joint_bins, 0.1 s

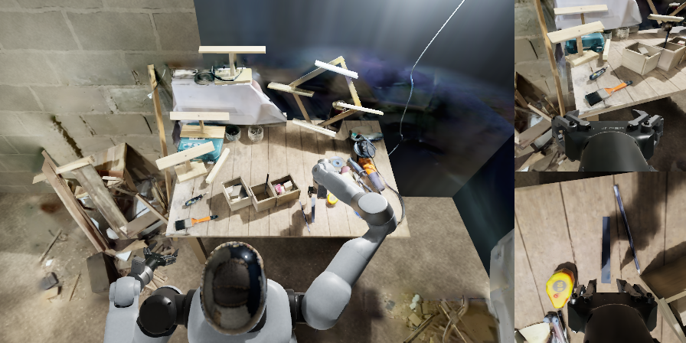R joints 30 52 -99 68 -31 44 -34, 599 -341 36, 14 -1 -99, 12 99 0, 39. L joints 128 -70 -75 -136 -28 32 31, 309 347 130, 79 -21 -58, -27 -96 -2, 102. Camera -146 -48 1369, 56 0 -83, 0 -100 0

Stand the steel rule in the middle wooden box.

128 129 126 128 128 127 130 100 128 128 128 128 128 128 128 255
